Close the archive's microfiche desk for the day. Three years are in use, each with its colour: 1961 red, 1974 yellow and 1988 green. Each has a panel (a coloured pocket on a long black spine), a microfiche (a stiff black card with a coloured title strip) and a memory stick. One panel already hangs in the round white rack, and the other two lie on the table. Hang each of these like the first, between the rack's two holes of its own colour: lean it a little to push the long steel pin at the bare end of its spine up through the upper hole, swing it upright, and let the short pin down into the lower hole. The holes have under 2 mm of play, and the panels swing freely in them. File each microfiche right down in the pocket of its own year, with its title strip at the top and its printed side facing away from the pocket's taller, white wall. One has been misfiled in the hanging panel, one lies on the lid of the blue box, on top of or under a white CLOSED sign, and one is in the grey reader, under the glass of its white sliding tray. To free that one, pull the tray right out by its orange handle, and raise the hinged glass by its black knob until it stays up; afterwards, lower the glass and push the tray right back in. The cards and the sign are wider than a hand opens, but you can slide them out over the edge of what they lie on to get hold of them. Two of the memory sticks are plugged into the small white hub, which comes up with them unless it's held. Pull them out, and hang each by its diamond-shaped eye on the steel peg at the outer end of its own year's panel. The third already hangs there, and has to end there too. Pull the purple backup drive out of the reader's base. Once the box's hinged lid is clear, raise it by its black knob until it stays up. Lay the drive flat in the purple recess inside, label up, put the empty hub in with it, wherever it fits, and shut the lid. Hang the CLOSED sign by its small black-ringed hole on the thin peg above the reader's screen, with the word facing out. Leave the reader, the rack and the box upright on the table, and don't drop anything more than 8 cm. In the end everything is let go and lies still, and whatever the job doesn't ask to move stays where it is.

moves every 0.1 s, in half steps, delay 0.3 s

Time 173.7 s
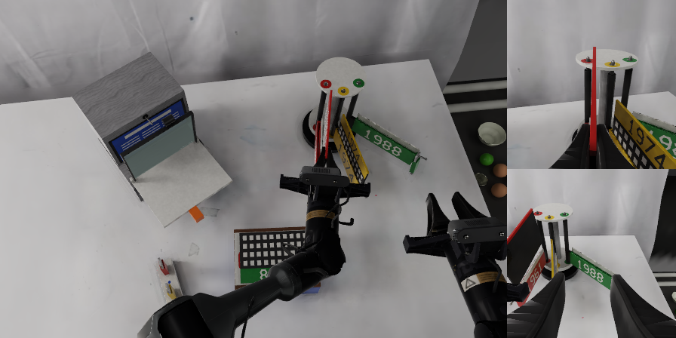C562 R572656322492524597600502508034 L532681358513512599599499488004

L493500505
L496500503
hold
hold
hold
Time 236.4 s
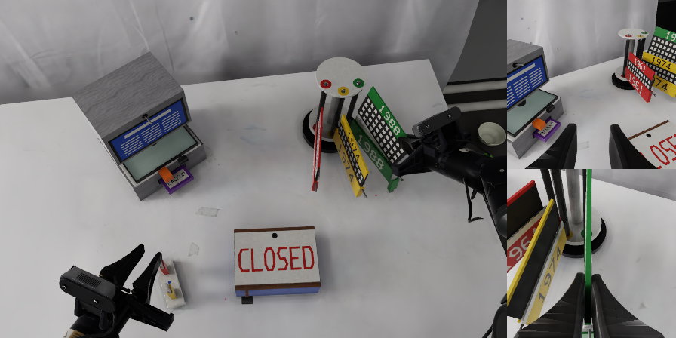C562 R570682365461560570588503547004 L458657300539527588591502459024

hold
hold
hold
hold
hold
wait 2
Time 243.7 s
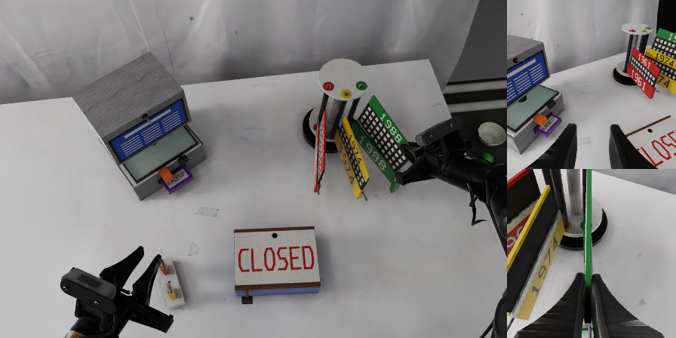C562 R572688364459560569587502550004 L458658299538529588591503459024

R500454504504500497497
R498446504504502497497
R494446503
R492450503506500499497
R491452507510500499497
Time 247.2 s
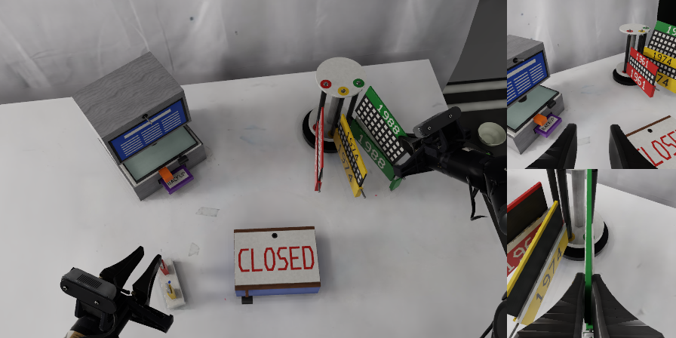C562 R570682365458558570586500551004 L458658299538529588591503459024

R510514501
R510512503
R510512503498498502497
R508516503498496502497
R508518501
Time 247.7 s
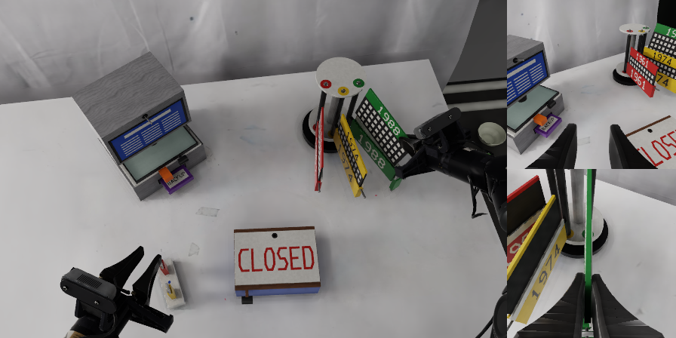C562 R571683366458559569585500553004 L458658299538529588591503459024

R508522499
R509522495
R509524491
R510526485498500502497
R508522487
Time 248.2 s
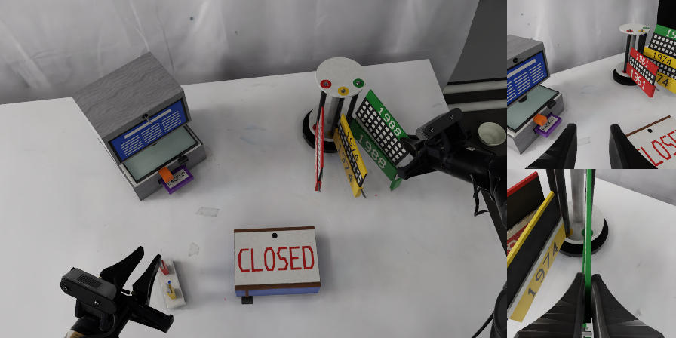C562 R572685367456559568584500554004 L458658299538529588591503459024

R505516491
R503512494
R501512494
R501512494
R503512494
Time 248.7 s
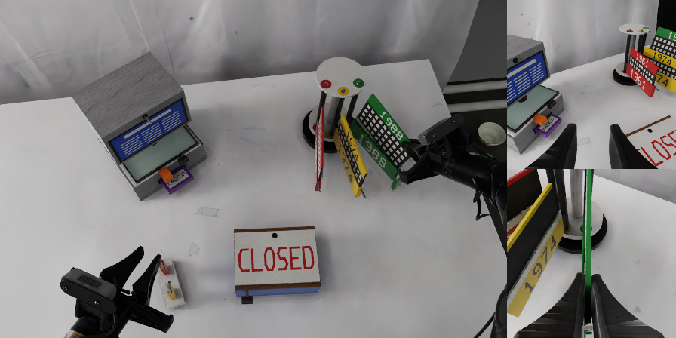C562 R573687365456558568584499555004 L458658299538529588591503459024

R503510494
R502508496
R502508496
R502508496
R502506498
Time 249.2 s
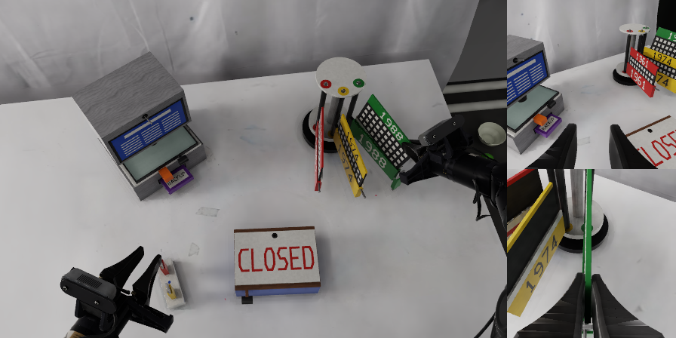C562 R573687365455558568584500554004 L458658299538529588591503459024

R502506498
R502506498
R502506498
R502506498
R502506498
R500506498
R500504498
R500504498
R500504498
R500504498
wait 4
R498504502496502498497
R498504504493502495497
R495506507489502493497
R497504512487500488497
R494504513486500486497
R494506513486500486497
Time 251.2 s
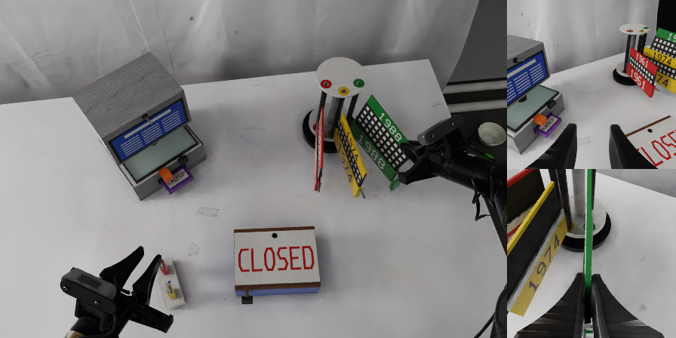C562 R572687365456560567584502554004 L458658299538529588591503459024

R492506513485500488497
R493504511487500490497
R495500507491500493497
R496494503
R496492503
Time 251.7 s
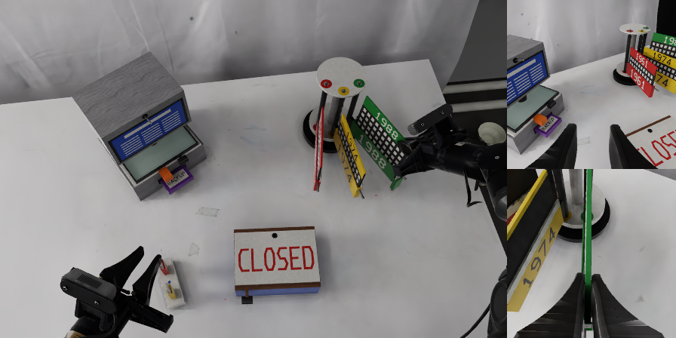C562 R571689367461569561585501553004 L458658299538529588591503459024

R496492502
R496492502
R496492502
R496492502
R496492502
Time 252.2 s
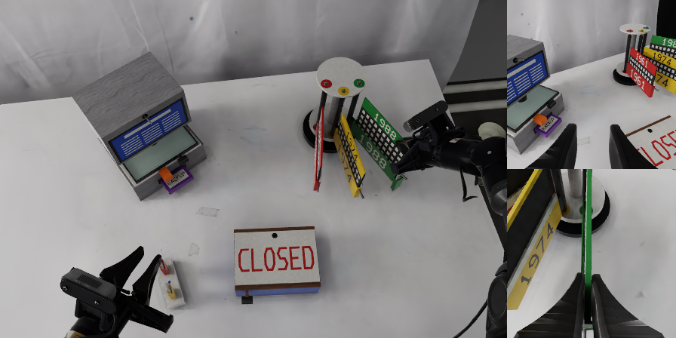C562 R571690368463572559585501552004 L458658299538529588591503459024

R496494502
R498494502
R498494502
R498494502
R498494502
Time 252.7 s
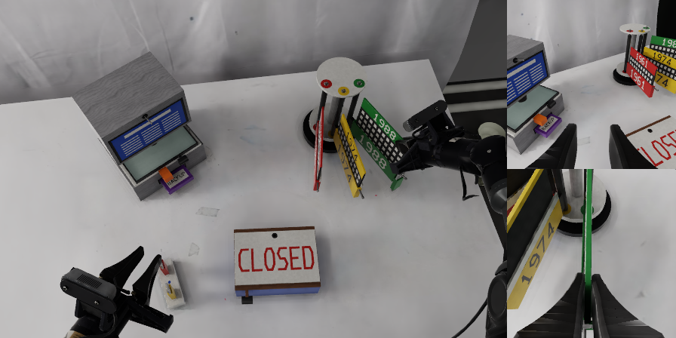C562 R571690368463573558585501553004 L458658299538529588591503459024

R498494502
R498494502
R498496502
R500496502
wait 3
R498512502
R498528502
R498540502
R498550502
R498542502
R498528502
R500516500500502500525
R500514500500502500525
R500512500500502502517
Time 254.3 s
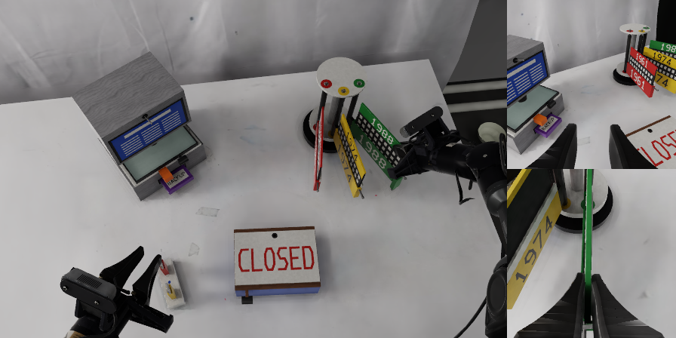C562 R571694368463572558585500553004 L458658299538529588591503459024

R502508504
R502506504
R502506504
R502504502
hold
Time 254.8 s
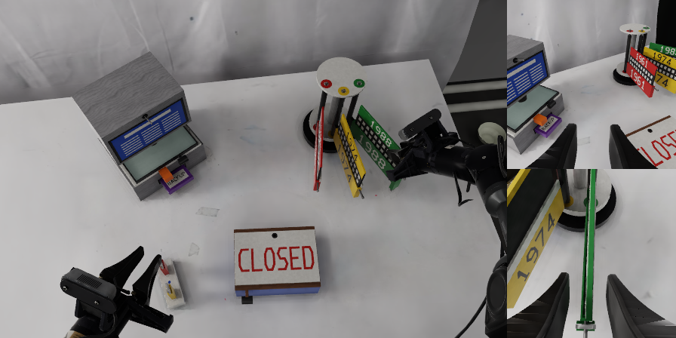C562 R570696367462572558584501554027 L458658299538529588591503459024

hold
hold
hold
hold
hold
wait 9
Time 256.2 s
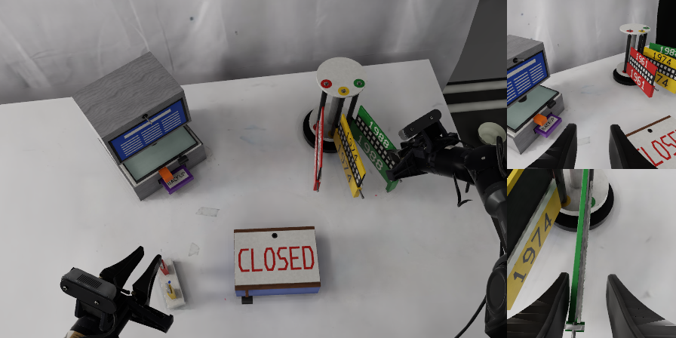C562 R571696368463572558585501553027 L458658299538529588591503459024

hold
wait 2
R500474500 L509510509487498490476
R500450500 L520520519474496481476
R495424493 L536536533453490468489
R490408485502502498500 L548546540439486458500
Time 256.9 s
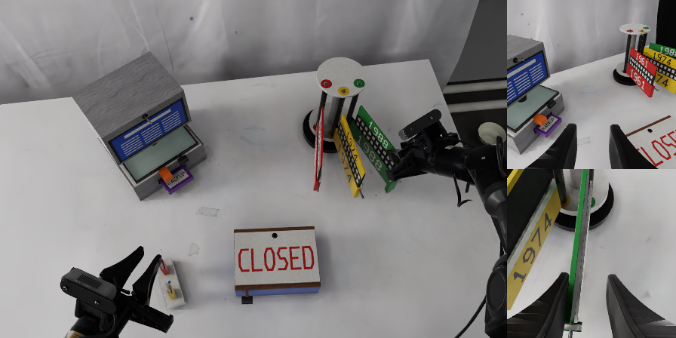C562 R571696368463572558585501553027 L458659299538529588591503459018

R474410450505508495500 L555554543431480453500
R459418421507514491500 L559556541429478453500
R450426393515518492500 L564556540429472451500
R450432383521522494500 L564556538429470453500
R454434382530520502500 L566558536431468455500
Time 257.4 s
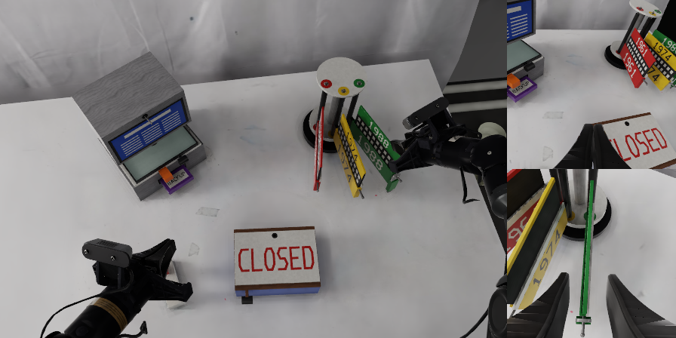C562 R568683364465572560586500550027 L465667307539549578591470473000

R456432384537516509500 L568560536431466457500
R461432387544510517500 L570558535432464460500
R463430389547506524500 L570558535432460460500
R470434400547500530500 L573560533434458462500
R475438408545494532500 L573560531434458464500
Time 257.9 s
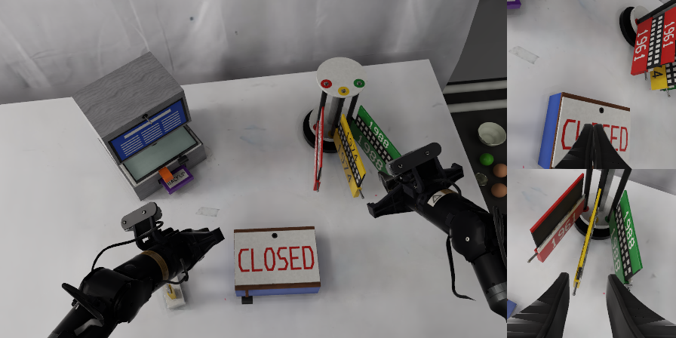C562 R557671341472563572591492541027 L476678315541568560580441512000

R482450431535494526500 L575560531436456466500
R488460448528494521500 L575562531435456468500
R495472473519498512500 L575562529437454468500
R501482490509500505500 L575562529437452468500
R502486498506500503500 L573558527441454473500
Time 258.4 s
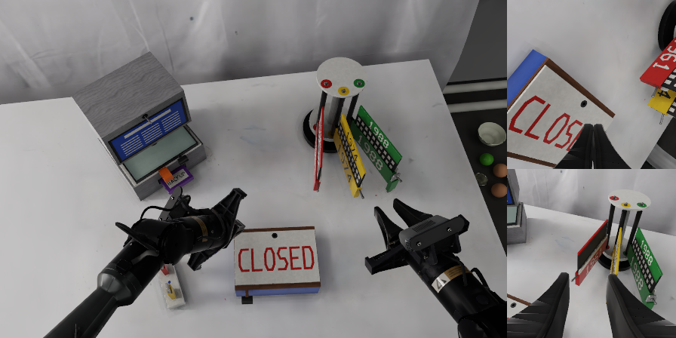C562 R550659319461531587591499541027 L491692325545581538549442565000

R502488500 L570554525445456475500
R502488498 L555542515456468481500
R502488500 L541530507466476484500
R504490500 L526516499479488491500
R502492500 L517504494489496495500
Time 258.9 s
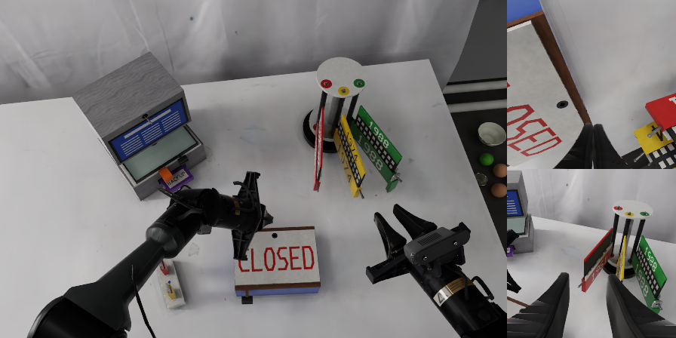C562 R549658316459527587590501543027 L504705333550583522512467594000

R502494500 L509500491494500497500
L507498491
L507500491
L507500491
L505500493
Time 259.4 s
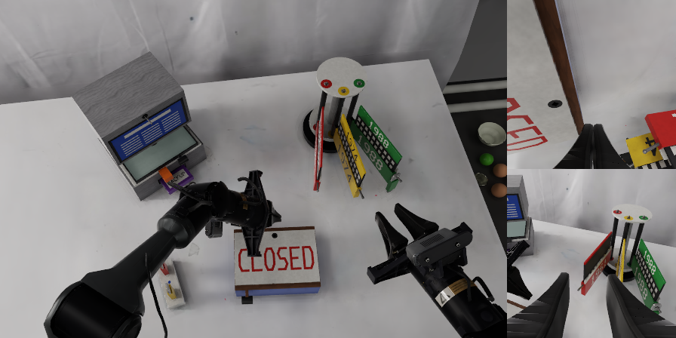C562 R549657316459525588591500543027 L507708334553583519502477597000

L505498495
L504500497
hold
hold
hold
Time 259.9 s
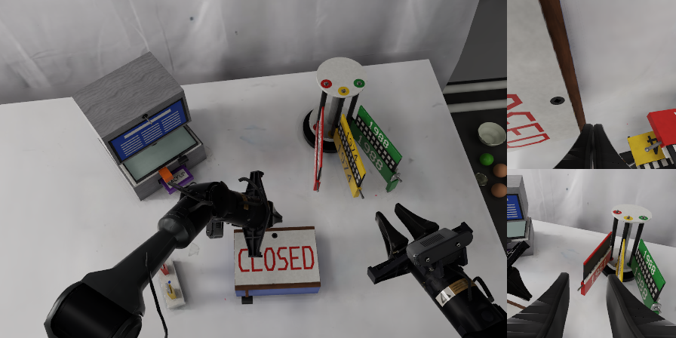C562 R549657316459525588591500542027 L508708333553583518503477597000

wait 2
L498520502
L498540502
L498546502
L496544502
L496528502
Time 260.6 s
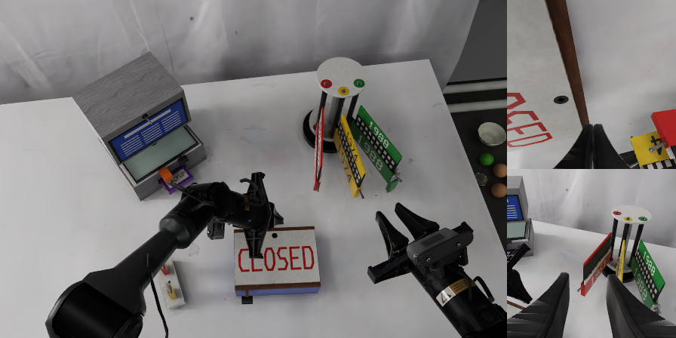C562 R549656316459525588591500542027 L508709333554583517503478598000

L496514502
L498506502
L498504502
L497510492
L496516479
